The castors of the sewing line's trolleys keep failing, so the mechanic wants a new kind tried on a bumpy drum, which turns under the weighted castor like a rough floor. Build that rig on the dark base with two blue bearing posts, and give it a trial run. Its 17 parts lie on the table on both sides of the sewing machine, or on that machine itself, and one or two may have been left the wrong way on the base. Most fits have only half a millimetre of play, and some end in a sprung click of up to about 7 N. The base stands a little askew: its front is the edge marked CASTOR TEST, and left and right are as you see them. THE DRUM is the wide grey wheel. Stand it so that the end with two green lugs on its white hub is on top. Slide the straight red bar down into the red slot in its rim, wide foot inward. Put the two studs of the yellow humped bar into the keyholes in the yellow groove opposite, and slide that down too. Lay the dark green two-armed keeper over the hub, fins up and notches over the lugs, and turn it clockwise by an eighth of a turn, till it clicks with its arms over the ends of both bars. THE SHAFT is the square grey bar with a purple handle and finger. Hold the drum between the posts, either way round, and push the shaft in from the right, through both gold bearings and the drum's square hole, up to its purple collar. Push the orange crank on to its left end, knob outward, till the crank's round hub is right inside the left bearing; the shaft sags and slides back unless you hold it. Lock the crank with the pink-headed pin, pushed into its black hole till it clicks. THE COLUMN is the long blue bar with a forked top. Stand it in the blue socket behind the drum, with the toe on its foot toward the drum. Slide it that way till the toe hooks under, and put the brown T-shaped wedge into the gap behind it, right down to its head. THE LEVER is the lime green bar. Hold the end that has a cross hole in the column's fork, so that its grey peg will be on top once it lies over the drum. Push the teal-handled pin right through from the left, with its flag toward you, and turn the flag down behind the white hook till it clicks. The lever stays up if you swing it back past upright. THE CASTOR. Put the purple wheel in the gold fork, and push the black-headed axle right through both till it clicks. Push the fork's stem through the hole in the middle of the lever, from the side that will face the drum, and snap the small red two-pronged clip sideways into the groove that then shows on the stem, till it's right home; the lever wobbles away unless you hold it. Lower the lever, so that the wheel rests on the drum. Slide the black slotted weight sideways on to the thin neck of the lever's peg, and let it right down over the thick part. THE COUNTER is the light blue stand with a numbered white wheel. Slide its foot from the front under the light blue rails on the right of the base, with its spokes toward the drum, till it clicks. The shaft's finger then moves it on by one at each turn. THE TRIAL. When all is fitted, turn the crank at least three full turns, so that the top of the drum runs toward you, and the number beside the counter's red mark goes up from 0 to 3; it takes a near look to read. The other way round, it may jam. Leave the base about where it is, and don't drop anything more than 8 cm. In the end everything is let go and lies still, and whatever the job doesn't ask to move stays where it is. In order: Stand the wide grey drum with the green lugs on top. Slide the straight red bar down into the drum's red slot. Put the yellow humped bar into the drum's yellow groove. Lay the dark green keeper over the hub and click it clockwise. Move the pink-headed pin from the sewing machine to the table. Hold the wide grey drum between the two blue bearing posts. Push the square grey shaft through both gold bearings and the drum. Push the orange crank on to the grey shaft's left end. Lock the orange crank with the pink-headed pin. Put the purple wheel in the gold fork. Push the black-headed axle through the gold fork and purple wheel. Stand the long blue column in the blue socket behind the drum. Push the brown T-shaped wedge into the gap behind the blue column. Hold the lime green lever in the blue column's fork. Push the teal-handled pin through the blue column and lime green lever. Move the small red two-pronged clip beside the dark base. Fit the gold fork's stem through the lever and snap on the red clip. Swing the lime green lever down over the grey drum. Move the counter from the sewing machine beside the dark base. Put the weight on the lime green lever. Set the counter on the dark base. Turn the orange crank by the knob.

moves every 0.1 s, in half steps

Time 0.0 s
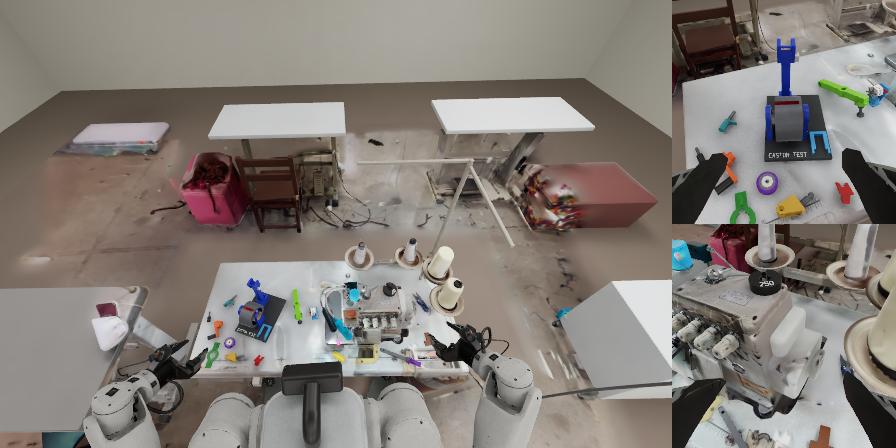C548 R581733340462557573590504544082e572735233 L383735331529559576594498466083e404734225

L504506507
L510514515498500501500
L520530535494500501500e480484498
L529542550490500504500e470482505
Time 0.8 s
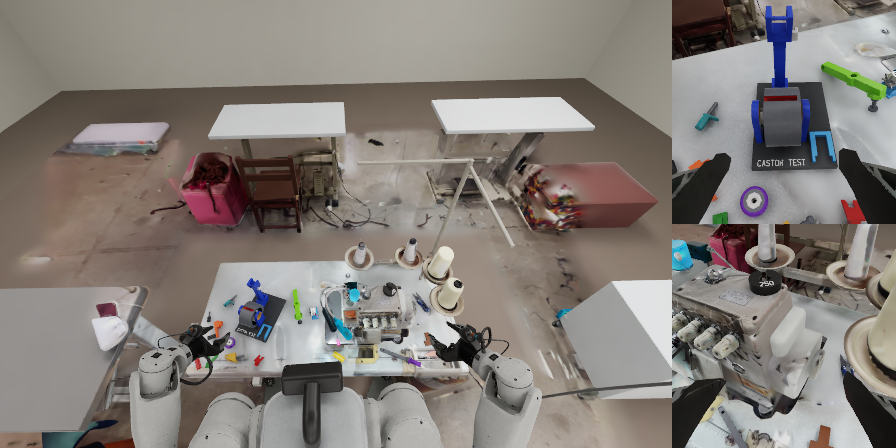C548 R581733340462557573590504544082e572735233 L393751350526569568594497466079e395734234

L525534548492502503500
L525534548492502503500e463490535
L524534549493502504500e440456528
L524538546489502505500
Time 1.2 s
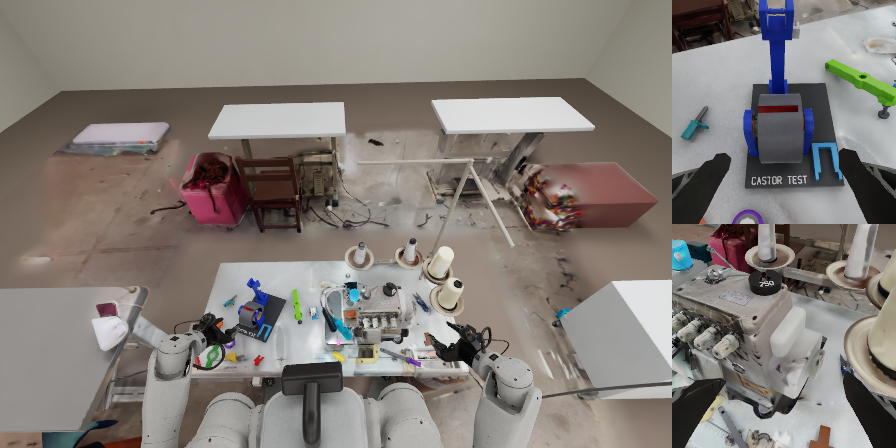C548 R581733340462557573590504544082e572735233 L398758360525572564594497467079e387731241

L524542542487502506500
L521538546488502507500
L520534547487502506500e447454566
L516532549488502507500
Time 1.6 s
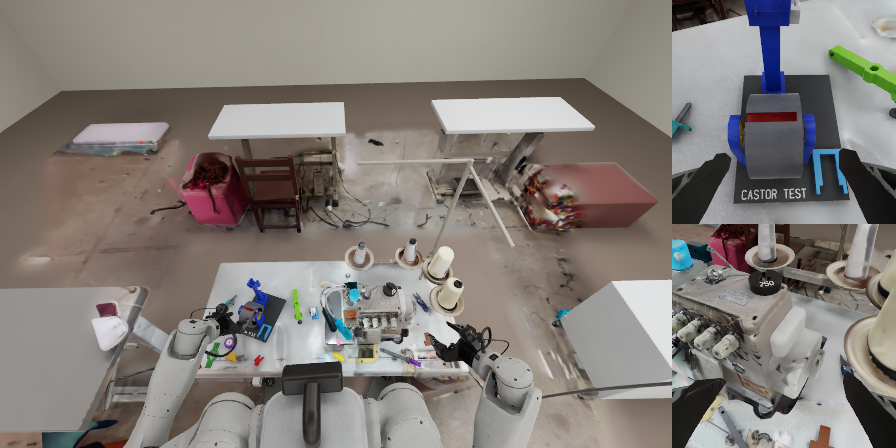C548 R581733340462557573590504544082e572735233 L402765367523578558594497467079e377723251

L513530551488502507500
L517526553490502506500e469464583
L509518549491500508500
L507514541493500507500
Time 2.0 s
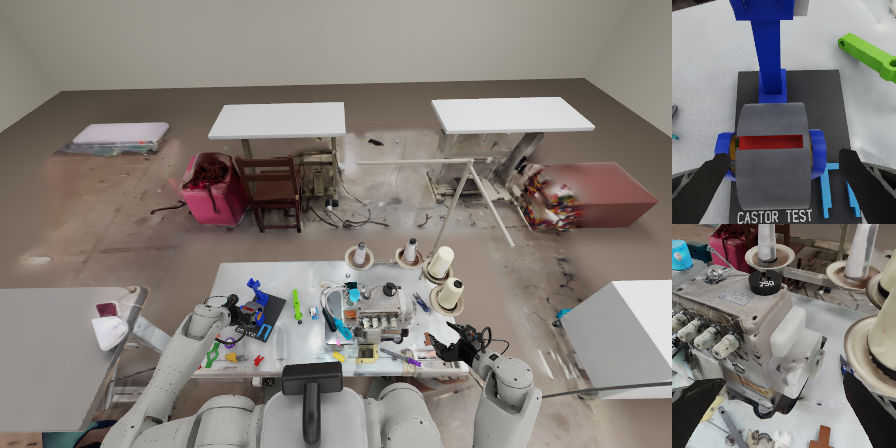C548 R581733340462557573590504544082e572735233 L406773377519584550594498467079e371717267

L508510540494500506495
L508512540493500504495e494478558
L506508536495500503500
L502504534498500504500
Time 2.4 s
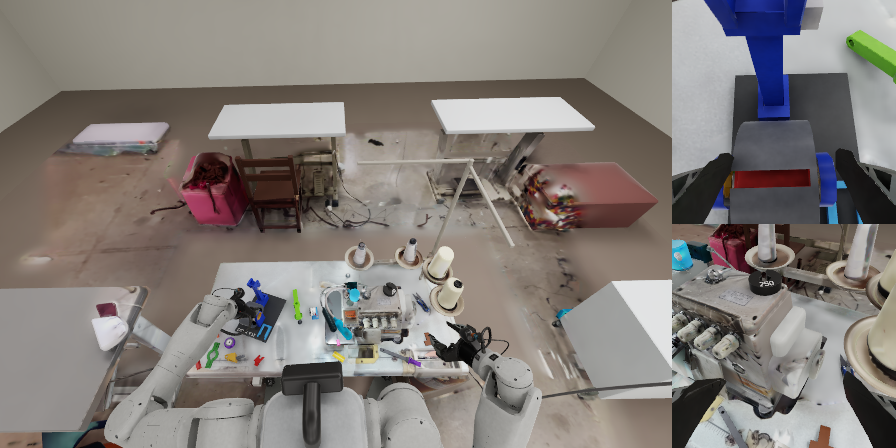C548 R581733340462557573590504544082e572735233 L407776383517587546594499467074e371714277

L503500520
L501496509e497490511
L498498504
L497500502
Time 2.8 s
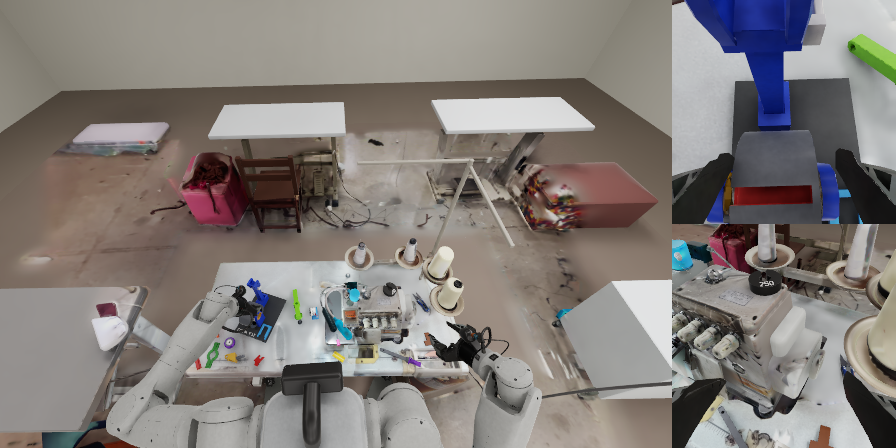C548 R581733340462557573590504544082e572735233 L408776385517588545594499466074e371713280

hold
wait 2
L500510507
L501522513
L506536517
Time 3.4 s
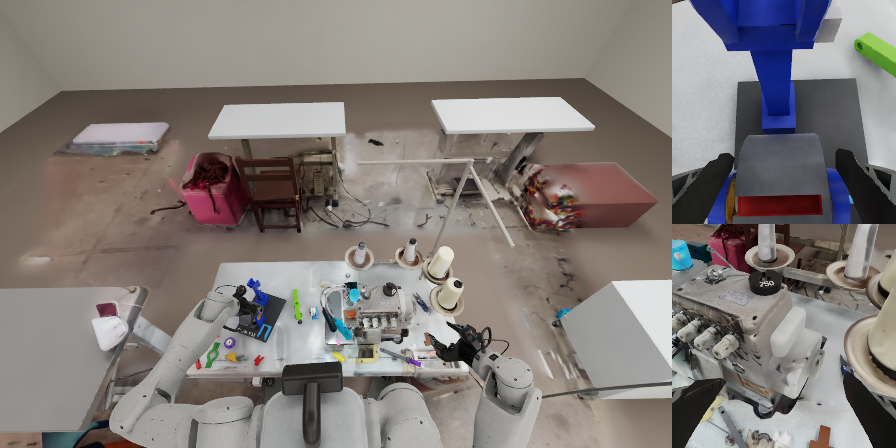C548 R581733340462557573590504544082e572735233 L407779387516587546594500467074e372715281

L508542521e507504526
L512536519e504498526
L505526516
L505512511500502500469
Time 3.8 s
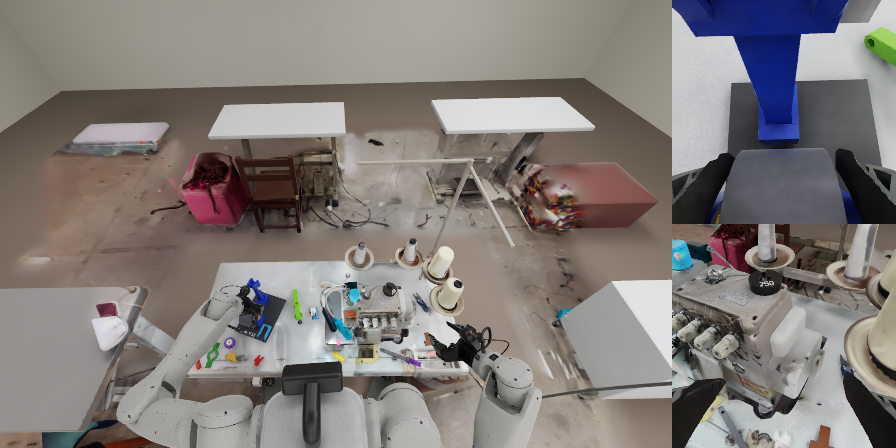C548 R581733340462557573590504544082e572735233 L409786390517588545594499466068e373716285

L504506502500502500469
L501498502500500500481
L498500501500500500488
L500500500500500500487
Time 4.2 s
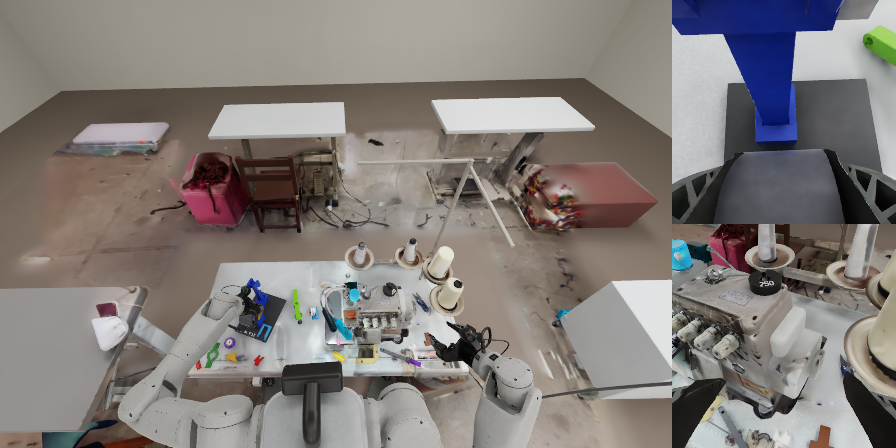C548 R581733340462557573590504544082e572736233 L409786390517588545594499466057e373716286

L500500500500500500487
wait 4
R492494510504498495500 L500488500
R485488517507496493500 L500476500
R463476539515490483492 L499456503
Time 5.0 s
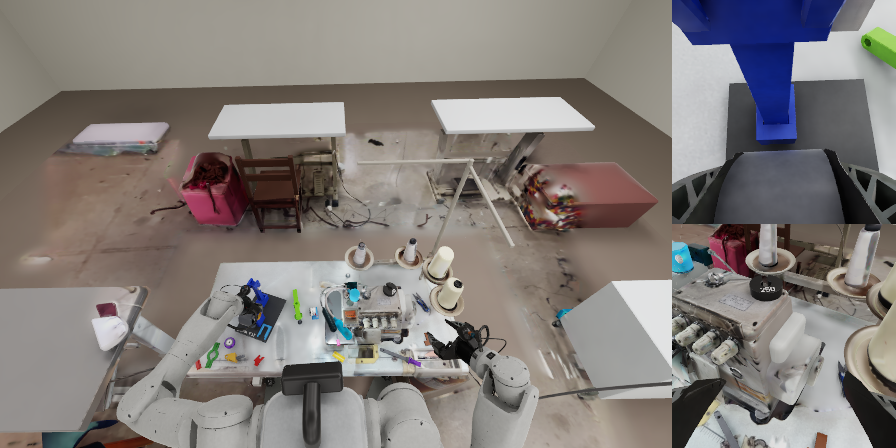C548 R579731343463556574589498545081e573736235 L409784389517588544594499466057e373715285

R448464556525484475492e518492510 L500444504
R426450574532478468492e529492520 L500440504e486462504
R417452583533476463500 L500440504e486458504
R410442590538474462494 L498438504
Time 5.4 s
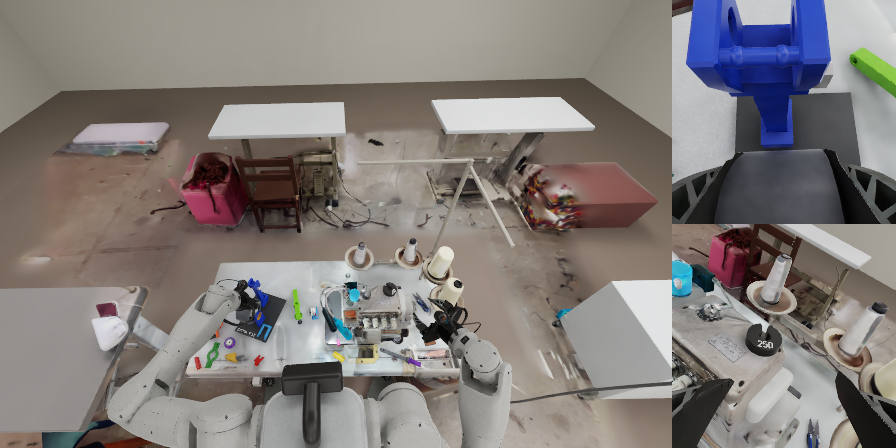C548 R566721359465547581578466553071e579736241 L409773389517588544594499466056e370709285

R407440589538474462495 L500438504
R403442587540474458494 L504448500507508503490
R399446584542470457500 L505454497511518507490
R389456572541466453494 L509466485517536513490
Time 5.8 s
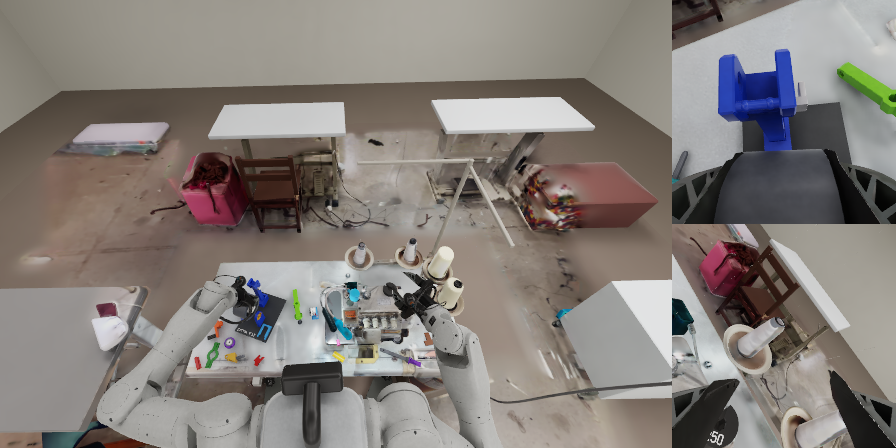C548 R547710377462533586552430549064e589731255 L410764389519586548590504457056e368702283

R386466562543464447495 L513476475525550517490e482446460
R376484540542458443494 L514478465528562522490
R376498524541456441500 L515476460533568526490
R376514502540456440494 L515474460536570527490
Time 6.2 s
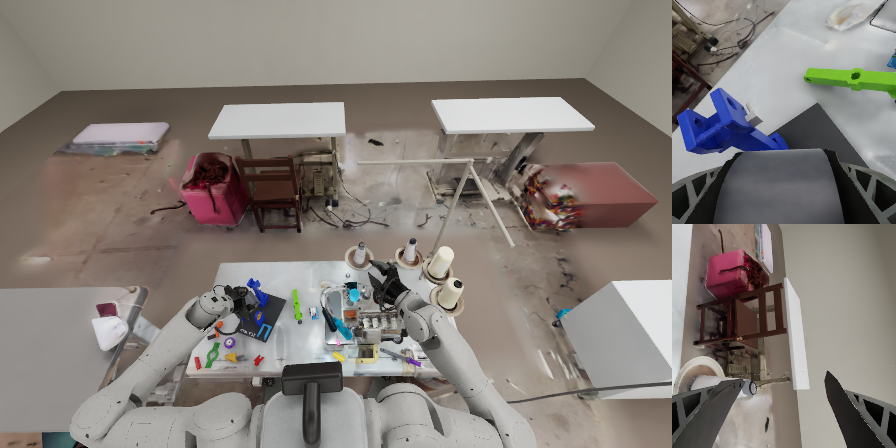C548 R526705384450524583511406533058e600719268 L414758385529578556565527429056e366693275

R378526487539456438495 L515482453533570526490
R376534476536456437494 L514482454533570526490
R378536470537456434500 L514482454536570527490
R367548465540452425494e443662602 L512482452540568527490
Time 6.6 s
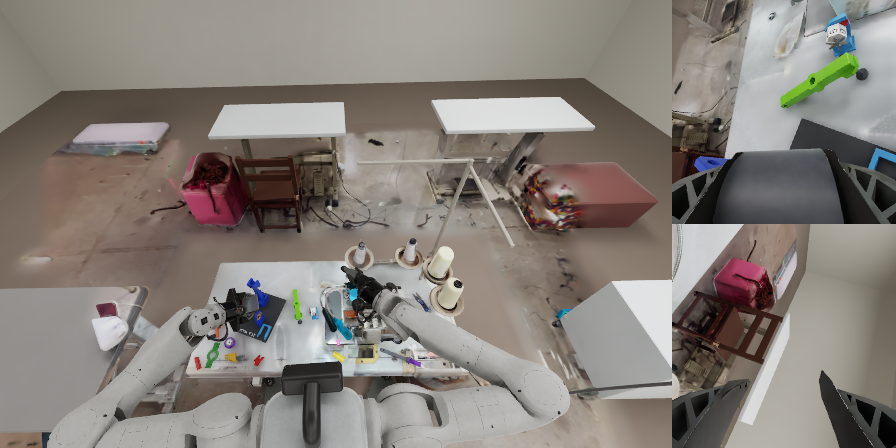C548 R502709382438527574462408501050e605678285 L419753375547567557508561421056e365684266

R351552459542444424495e421816608 L511484450541566524490
R341546461549442420493e402878618 L510484449543564523490
R327544465560436411500e369878641 L509484450545562523490
R313538466566432409494e335872655 L506486449547562522490e506468487
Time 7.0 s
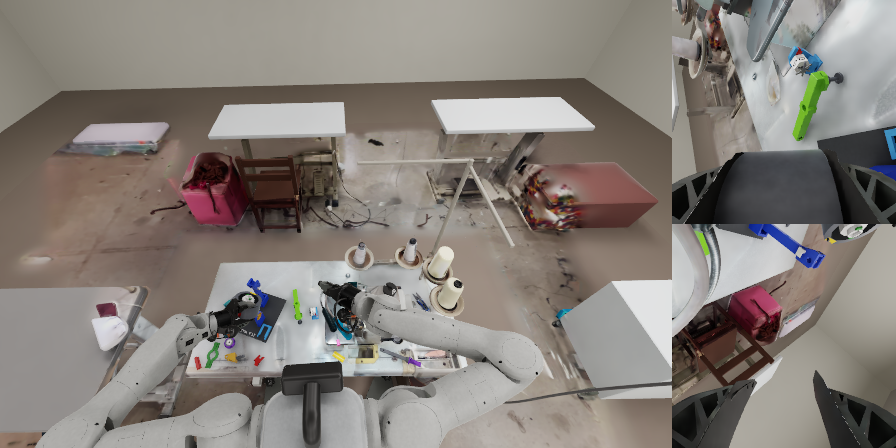C548 R482719375432541561432434468043e598679304 L423748365563558551464581454056e366678261

R307530467567432411500e304858658 L507486451548562520490e505476492
R320520469559438425494e289828634 L505494459544562522490
R355516468542452443500e304778587 L506492468545564523490
R405520484531466452494e341740548 L507490489544564525490
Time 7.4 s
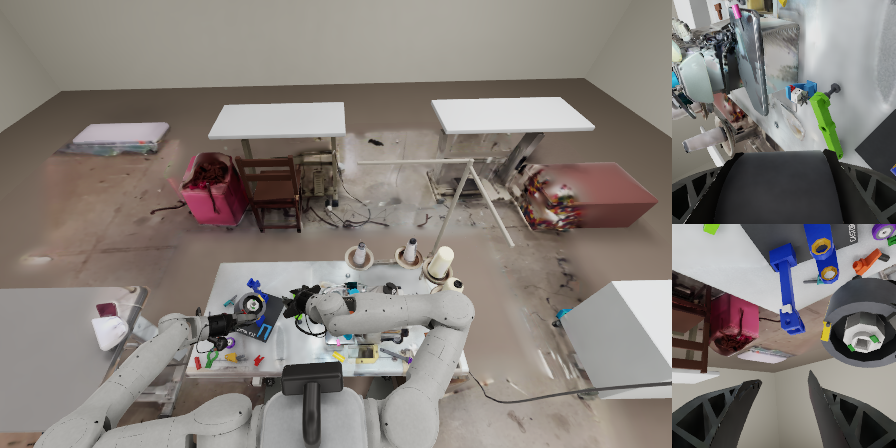C548 R451725369435556552434493425036e574685333 L424747356576555536440580505056e366678261

R418512485525470461500e361720530 L506492501542562526490
R447508495519482474494e400710513 L507490512535552523490
R465502496512490485500e427702503 L506492513529542520490
R486500500505496492500e456692494 L505492511519528512490
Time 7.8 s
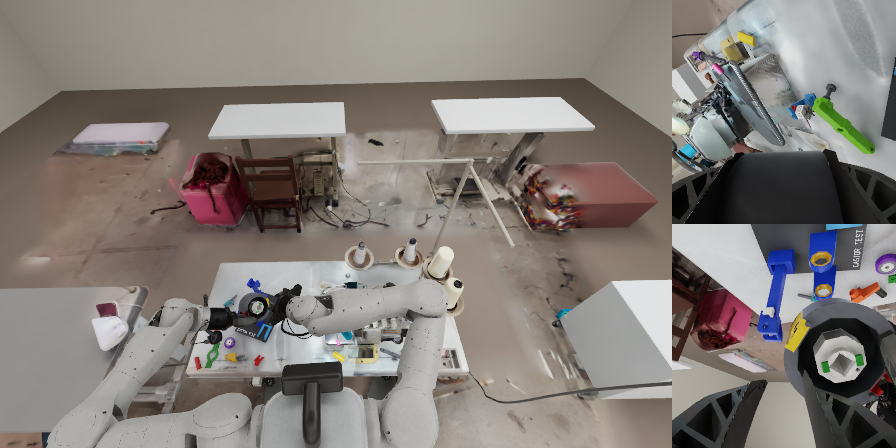C548 R441727367439561550444512418030e560683340 L425746356577561522437564544056e365684267

R495498503e474682493 L504492510513518506490
R500498504e479684489 L503496505507508503490
Re480684491 L503496505
Re480684491 L502496503
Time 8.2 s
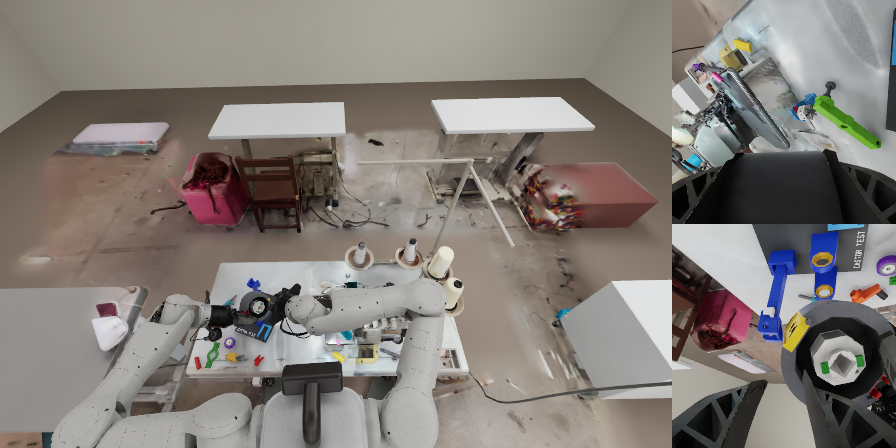C548 R441727367439562550444513418030e559682340 L425746357576562520438561550056e365686268

Re480684491 L502496503
Re480684491 L502496503
Re480684491
Re480684491
Re480684491
Re480684491
R495504503
R488510507
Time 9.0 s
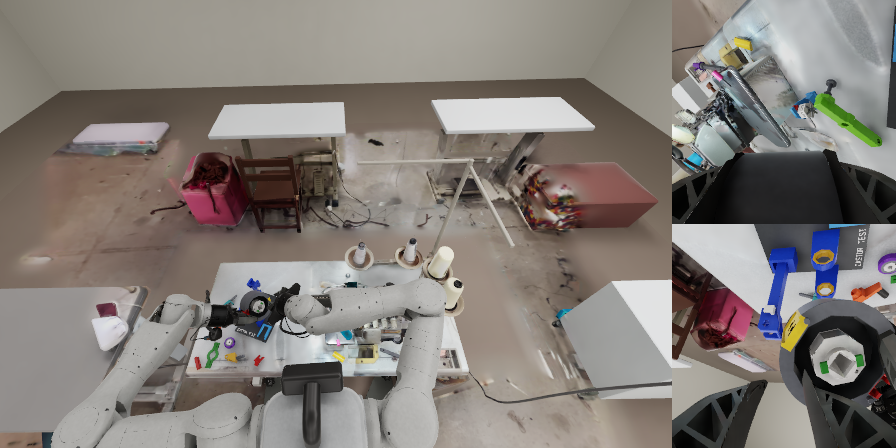C548 R440726368439561551445513418030e559682340 L425745357577561520438561550056e365686268

R480522513e479474504
R474532519498498501500e473466505
R479530523
R482528523
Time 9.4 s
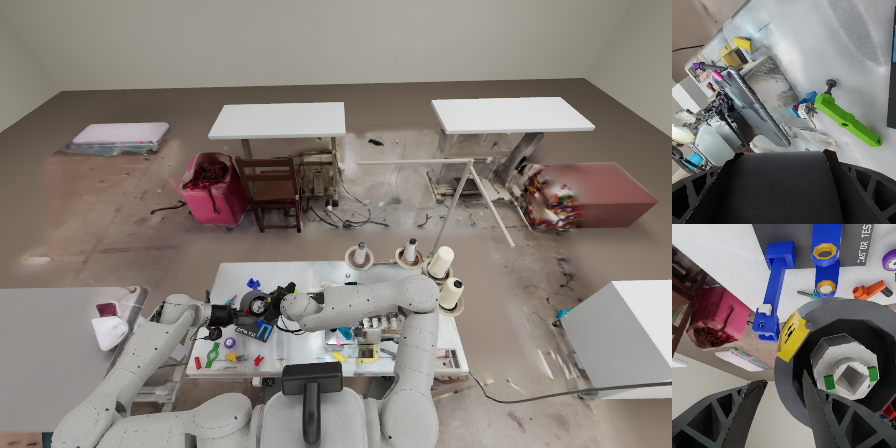C548 R435731371438561550446513417030e554678341 L425745357577561520438561550056e365686268

R483524515e473472503
R489522512e474458500
R499510510501500497470
R502506503499502498470
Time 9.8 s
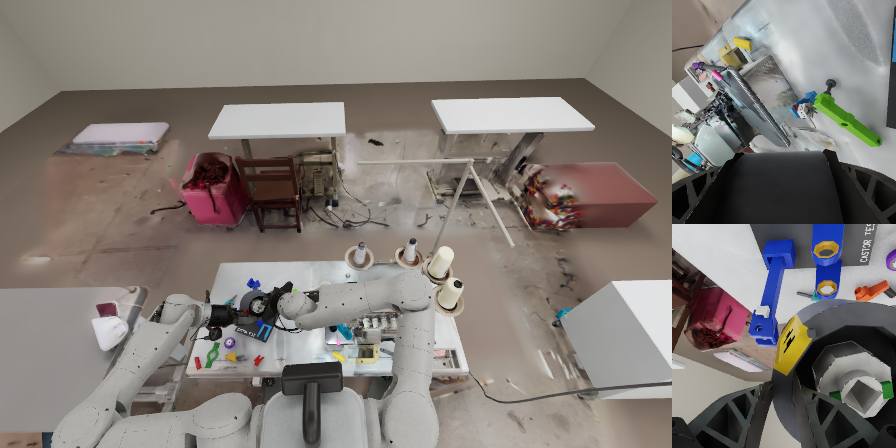C548 R432734373438561550446512417015e550674341 L425745357576561520438561550056e365686268

R501504502500502500484
R500504500500500500488
R502504499500500500488
R502504499500500500488
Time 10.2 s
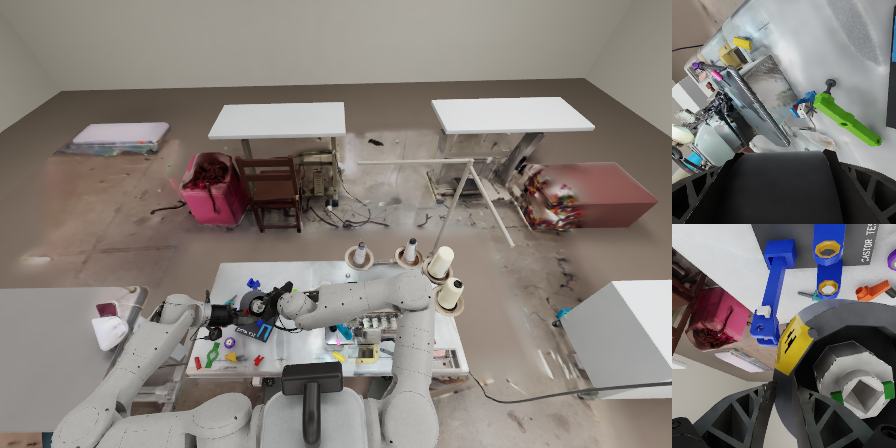C548 R432734373438561550445513417013e550673341 L425745357576561520438561550056e365686268

hold
hold
hold
hold
L502500499500500500514
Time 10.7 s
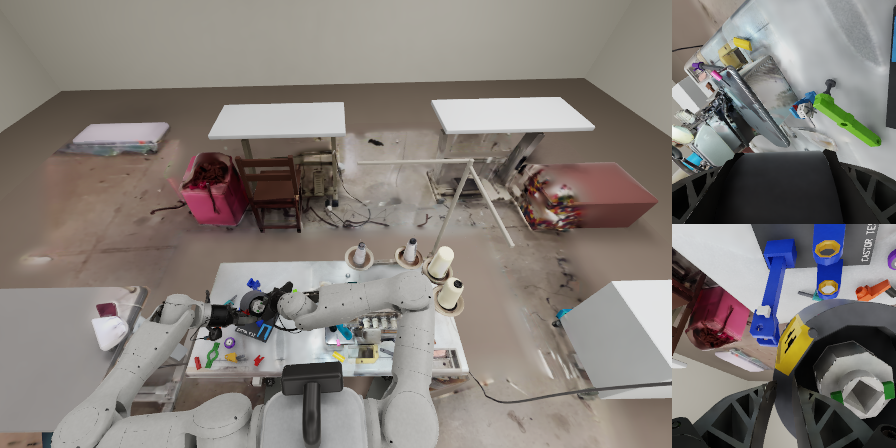C548 R432734373438561550445513417013e550674341 L425745357576561520438561550057e365686268

L500500500500500500514
L500500500500500500511
R498494501 L496504500
R498494501 L496504500
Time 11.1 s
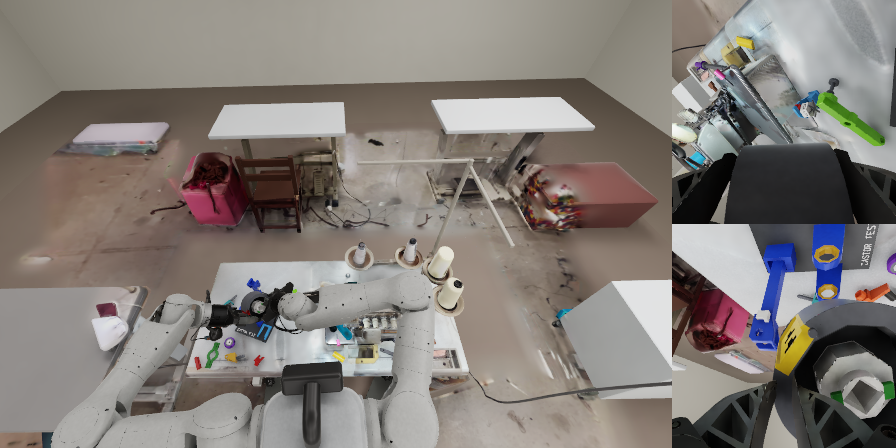C548 R433735373439561550445513417013e550674342 L426745357577561520439561550069e365686268

R498494501 L496504500
R498496501 L497502499
R503498505494500499490 L492498498
R508502509488500496490 L486492497
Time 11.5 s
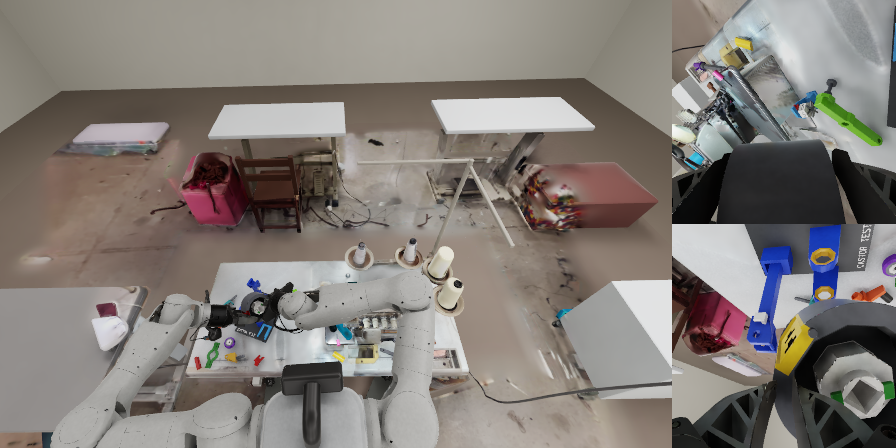C548 R433735373439564547446511416013e550673341 L425745357577561520438561550069e365686268

R518504522474500493490e503456489 L475482494
R526508526463498490490e500444486 L467472492
R539510532452502483490 L471476495
R543520523440506479490 L475486497
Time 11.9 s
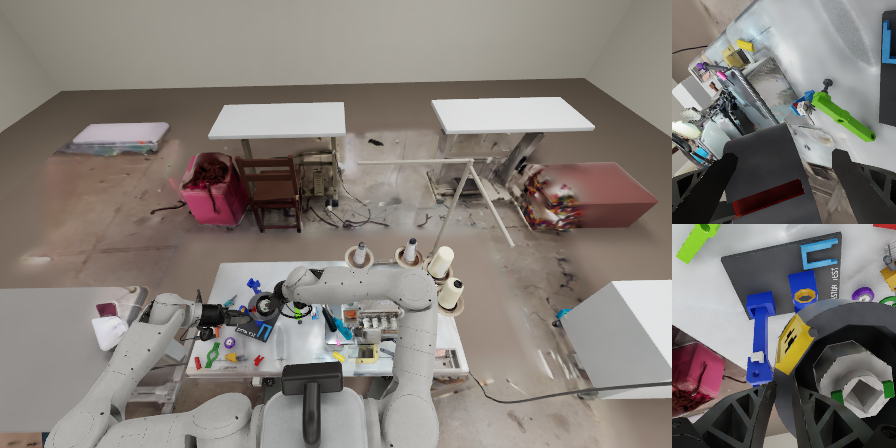C548 R439738374446581523447488416013e548666340 L419741356577561520438561550069e365683266

R532526499436516477490e441466497 L490492499
R528536478434526470490e418462497 L496496500
R527560460442532461490
R524578452449540456490
